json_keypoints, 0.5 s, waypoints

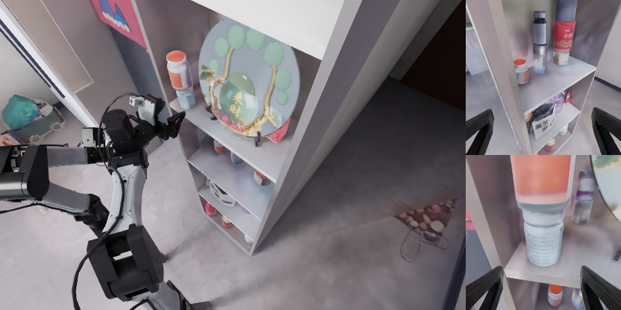R 386 163 400, 98 16 -10, 17 -99 0, 79. L 274 260 186, 77 -60 -19, -61 -79 1, 98. Camera 138 -305 921, 40 35 -85, 66 -75 0
{"right": {"points": [268.5, 143.1, 411.2, 378.1, 211.8, 399.8, 394.5, 113.9, 399.7]}, "left": {"points": [181.6, 332.8, 208.6, 238.3, 213.8, 186.1, 310.7, 307.1, 184.9]}}

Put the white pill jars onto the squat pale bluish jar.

{"right": {"points": [271.2, 142.4, 414.4, 381.7, 209.8, 403.7, 396.9, 112.0, 403.3]}, "left": {"points": [181.6, 332.8, 208.6, 238.2, 213.7, 186.0, 310.8, 307.0, 185.0]}}
